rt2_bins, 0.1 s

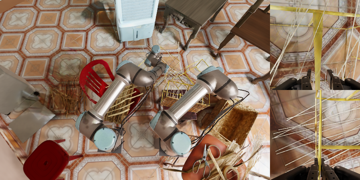R 627 -662 167, 7 -5 -100, 84 55 3, 7. L 811 -164 208, 13 -21 -97, 73 -64 23, 37. Camera -22 58 1471, 38 0 -93, 6 -100 2

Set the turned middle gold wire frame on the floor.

0 128 128 127 128 128 128 255 128 127 125 128 128 128 149
